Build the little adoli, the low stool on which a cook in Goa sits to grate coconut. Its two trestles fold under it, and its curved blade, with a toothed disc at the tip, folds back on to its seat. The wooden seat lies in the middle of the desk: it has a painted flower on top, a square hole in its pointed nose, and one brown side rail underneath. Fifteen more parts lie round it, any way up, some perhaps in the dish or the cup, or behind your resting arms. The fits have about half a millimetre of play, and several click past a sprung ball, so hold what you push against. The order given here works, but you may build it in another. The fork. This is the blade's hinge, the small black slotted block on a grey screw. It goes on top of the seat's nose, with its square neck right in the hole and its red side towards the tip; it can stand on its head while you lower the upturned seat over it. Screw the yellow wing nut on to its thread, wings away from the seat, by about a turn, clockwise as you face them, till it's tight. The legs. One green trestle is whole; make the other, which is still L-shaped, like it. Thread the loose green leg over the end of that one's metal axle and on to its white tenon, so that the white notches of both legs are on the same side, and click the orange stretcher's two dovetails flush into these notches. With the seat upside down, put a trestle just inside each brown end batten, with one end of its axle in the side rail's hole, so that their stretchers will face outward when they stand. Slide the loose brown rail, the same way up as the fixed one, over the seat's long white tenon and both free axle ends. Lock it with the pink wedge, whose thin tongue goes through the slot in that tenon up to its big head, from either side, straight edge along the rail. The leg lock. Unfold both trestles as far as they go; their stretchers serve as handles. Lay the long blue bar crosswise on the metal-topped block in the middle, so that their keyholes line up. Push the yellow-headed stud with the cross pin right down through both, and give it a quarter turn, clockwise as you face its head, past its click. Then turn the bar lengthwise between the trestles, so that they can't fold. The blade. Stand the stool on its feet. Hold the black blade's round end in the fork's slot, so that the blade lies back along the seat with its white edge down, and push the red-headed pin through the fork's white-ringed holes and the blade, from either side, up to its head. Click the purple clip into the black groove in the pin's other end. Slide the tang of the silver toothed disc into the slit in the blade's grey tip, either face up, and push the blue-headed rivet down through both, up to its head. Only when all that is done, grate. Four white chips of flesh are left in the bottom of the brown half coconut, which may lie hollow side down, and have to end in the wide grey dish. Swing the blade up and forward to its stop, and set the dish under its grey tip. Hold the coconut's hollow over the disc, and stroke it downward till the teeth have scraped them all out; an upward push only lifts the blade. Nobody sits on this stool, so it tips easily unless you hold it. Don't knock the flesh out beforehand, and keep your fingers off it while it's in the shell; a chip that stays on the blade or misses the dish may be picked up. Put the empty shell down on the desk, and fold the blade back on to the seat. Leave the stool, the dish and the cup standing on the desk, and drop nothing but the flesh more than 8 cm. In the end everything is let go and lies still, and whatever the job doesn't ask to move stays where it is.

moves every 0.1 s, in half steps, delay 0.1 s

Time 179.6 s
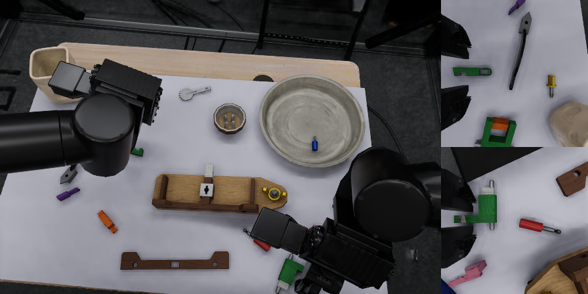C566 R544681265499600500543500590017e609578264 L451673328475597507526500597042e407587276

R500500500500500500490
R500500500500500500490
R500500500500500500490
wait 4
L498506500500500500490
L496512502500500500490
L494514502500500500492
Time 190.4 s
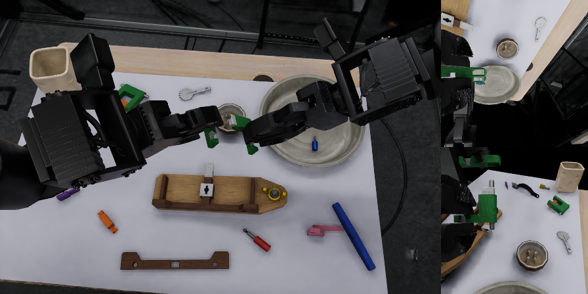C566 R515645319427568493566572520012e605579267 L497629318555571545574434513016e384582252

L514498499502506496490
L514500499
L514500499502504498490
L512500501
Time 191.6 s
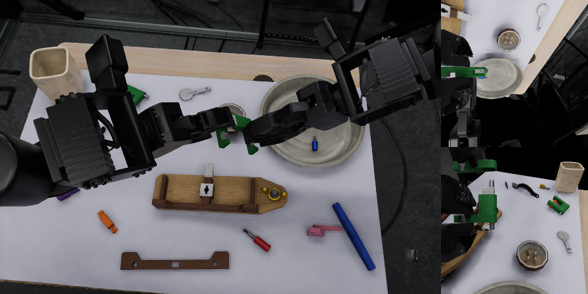C566 R515645319427568493566573520012e605579267 L502630318558569544573433509016e386583255

L508508502
L508508502
L506508500
L504504500
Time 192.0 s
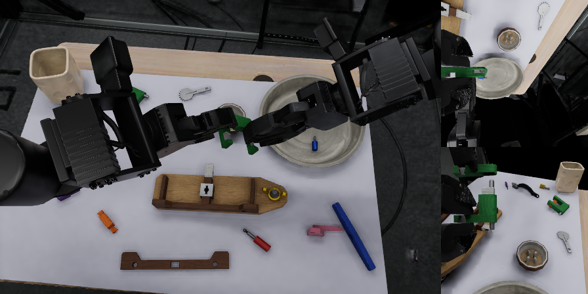C566 R515645319427568493566573520012e605579267 L503631318558569544573433509016e386584256

L504504500
hold
hold
hold
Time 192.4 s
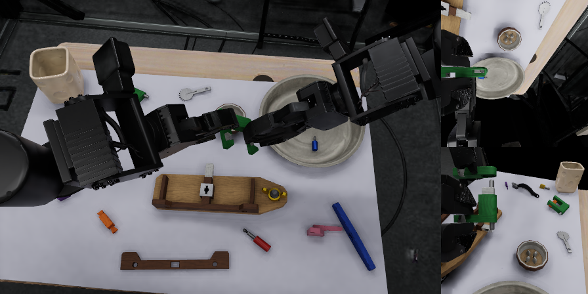C566 R515645319427568493566573520012e605579267 L504632318558569544573432509016e387584256

hold
L500502500
L500506500
L500506500
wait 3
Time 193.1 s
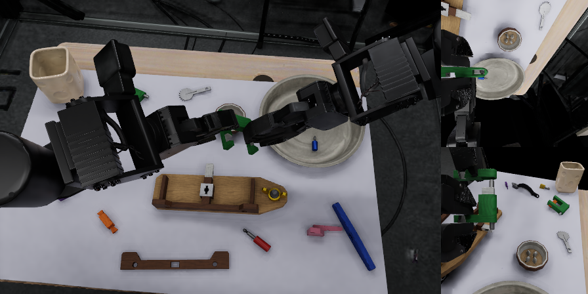C566 R515645319427568493566573520012e605579267 L504633318558568544573432509016e387584256

hold
L502500500
L502502500
L502504500
L502504500
L504504500
L506504502
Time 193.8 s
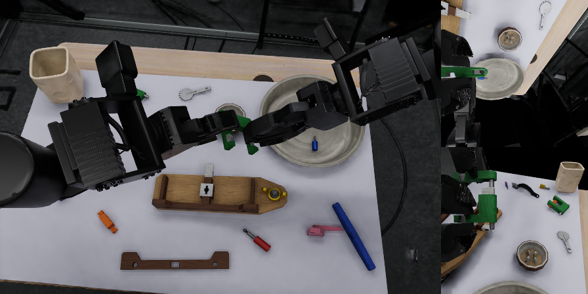C566 R515645319427568493566573520012e605579267 L504633318558568544573432509016e387585257

L504504500
L504504500
L504504500
L504504500
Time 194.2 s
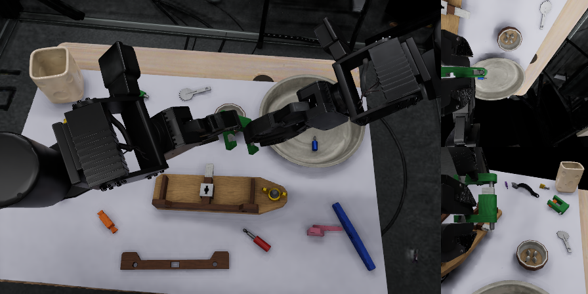C566 R516645319427568493566572520012e605579267 L505634319558569544573432509016e388585258

L504504500
L504504500
L504502500
L504504502
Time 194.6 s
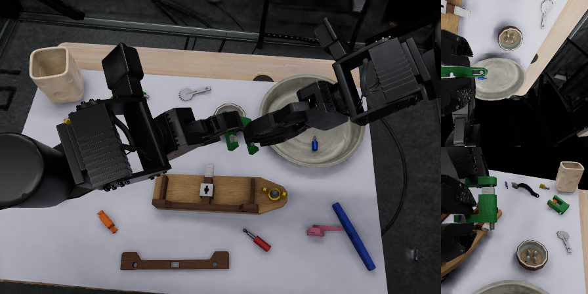C566 R516645319427568493566572520012e605579267 L506635319558569544573432509016e388586258

L506504502
L504504500
L504504500
L504504500
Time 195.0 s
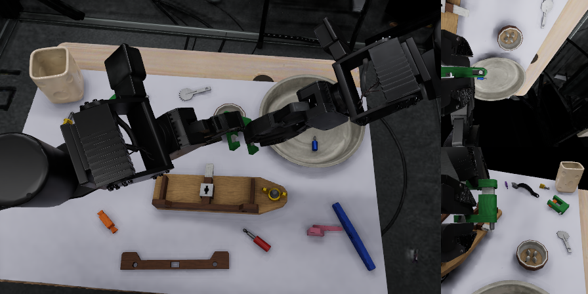C566 R516645319427568493566572520012e605579267 L506636319558569544573432509016e389586259

L504504498
R496496498
R496496498 L500500500
R496496498
